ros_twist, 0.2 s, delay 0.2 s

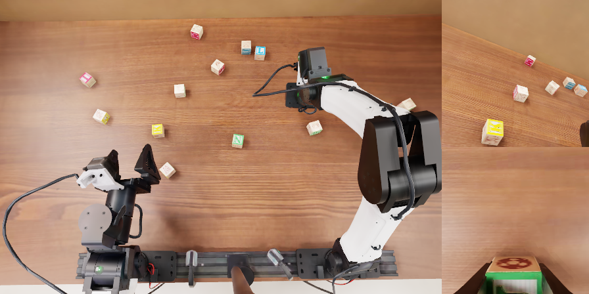R 459 -196 18, 41 -2 -91, -5 -100 0, 30. L 252 239 166, 99 -6 -12, -1 -92 38, 95. Camera 64 30 787, 30 1 -95, -1 -100 -1

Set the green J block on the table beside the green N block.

right_twist: {linear: {x: -0.005, y: 0.000, z: 0.010}, angular: {x: 0.00, y: 0.02, z: 0.00}}
right_gripper: {position: 0.014}
left_twist: {linear: {x: 0.062, y: -0.011, z: -0.053}, angular: {x: 0.28, y: 0.96, z: -0.09}}
left_gripper: {position: 0.078}
